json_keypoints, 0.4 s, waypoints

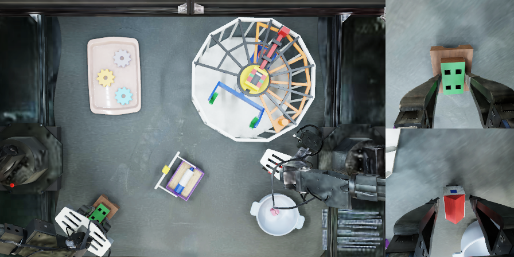R -22 -249 37, 0 -3 -100, -52 -85 2, 43. L -158 258 53, 2 1 -100, 64 77 2, 34. Camera 113 0 897, -3 -1 -100, 0 -100 1
{"right": {"points": [-21.4, -246.3, 157.3, -5.3, -222.5, 36.5, -38.1, -276.4, 38.1]}, "left": {"points": [-159.9, 257.5, 172.8, -140.9, 279.2, 53.3, -175.3, 237.5, 52.4]}}

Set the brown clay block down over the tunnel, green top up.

{"right": {"points": [-21.1, -246.2, 156.3, -5.0, -221.9, 35.6, -38.1, -276.2, 37.0]}, "left": {"points": [-140.6, 196.8, 222.8, -124.4, 215.0, 103.4, -151.6, 181.8, 102.3]}}
